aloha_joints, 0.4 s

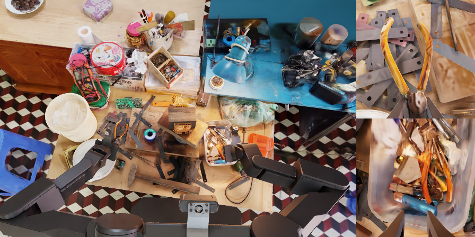R joints -45 46 72 -128 -77 -62 58, 334 -151 134, 22 27 -94, 20 -95 -23, 21. L joints 22 -68 -61 104 66 15 -18, 384 333 65, 63 -25 -74, -37 -93 0, 19. Camera 49 50 1267, 35 0 -93, 3 -100 1
[0.376, -1.189, -1.057, 1.822, 1.144, 0.255, -0.317, 0.19, -0.788, 0.807, 1.263, -2.227, -1.336, -1.089, 1.018, 0.21]

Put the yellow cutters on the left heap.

[0.377, -1.129, -1.003, 1.746, 1.159, 0.303, -0.336, 0.00, -0.776, 0.785, 1.221, -2.188, -1.358, -1.141, 1.034, 0.21]
